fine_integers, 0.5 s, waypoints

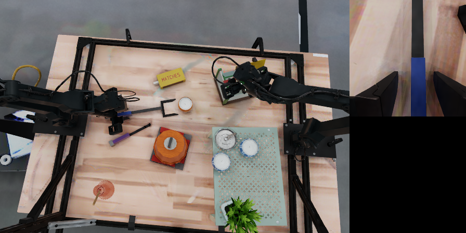R 199 -178 119, 56 32 -77, -51 86 0, 37. L 47 242 18, 14 -51 -85, -97 -26 0, 36. Camera -200 25 1005, 25 2 -97, 9 -100 1
19895,-17755,11859,-6429,23714,2341,3653,4739,24239,1845,21709,-16598,6232,3599

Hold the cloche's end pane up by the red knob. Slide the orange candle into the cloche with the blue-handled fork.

19895,-17755,11859,-6417,23710,2350,3568,4724,24192,1656,21720,-16609,6227,3566
